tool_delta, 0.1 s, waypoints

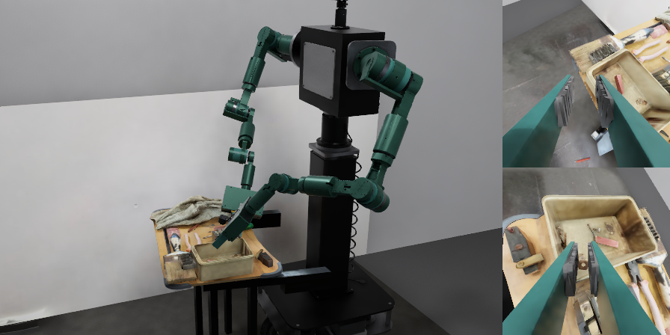R -49 865 1669, -17 77 -62, -97 -23 -2, 12. L -107 806 1498, -62 77 14, 23 0 97, 25. Camera 966, 0 34 94, 100 0 0

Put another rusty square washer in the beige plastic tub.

R506508517500503498494 L500497500500500500499
